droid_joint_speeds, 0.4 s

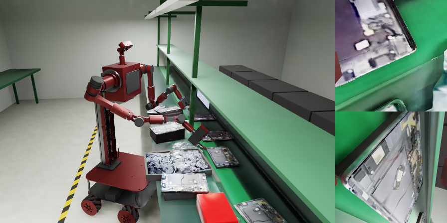R joints 150 -104 -115 -29 -17 42 -50, 769 -102 48, 82 -3 -58, 58 -2 82, 91. L joints -90 -84 110 -134 8 101 -19, 464 431 89, 55 1 -83, 2 -100 0, 92. Camera 1030 -1740 911, -32 88 -34, 94 34 0

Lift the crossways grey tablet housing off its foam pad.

[-0.08, 0.01, -0.08, -0.14, -0.17, -0.04, 0.15, 0.00, 0.00, 0.00, 0.00, 0.00, 0.00, 0.00, 0.00, 0.00]
